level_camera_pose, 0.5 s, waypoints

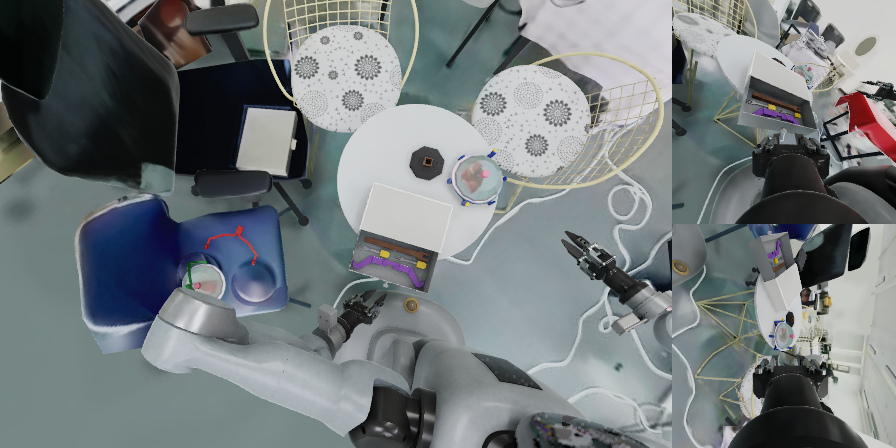R 595 942 77, -46 51 73, -26 -86 43, 42. L 123 1063 -71, 64 63 44, 77 -55 -32, 35. Camera 1141, 0 99 12, 100 0 0
R649735269454551573474414543042 L531766232564563544577445468035

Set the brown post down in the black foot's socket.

R649735269454551573474414543043 L533759237567567531569459440036
